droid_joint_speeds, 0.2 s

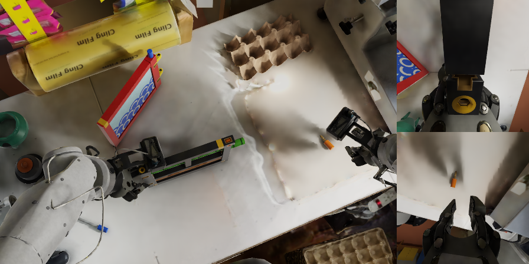R joints 113 -43 -132 -125 5 -10 24, 322 -454 62, 43 4 -90, 45 -88 17, 30. L joints 131 79 -116 -91 -8 -40 -2, 434 46 70, -1 -46 -89, -100 3 0, 19. Camera 200 2 1063, 28 -12 -95, -39 -92 0

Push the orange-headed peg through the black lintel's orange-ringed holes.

[0.58, 0.41, -0.49, -0.09, 0.44, 0.30, 0.10, 0.75, 0.00, 0.00, 0.00, 0.00, 0.00, 0.00, 0.00, 0.96]
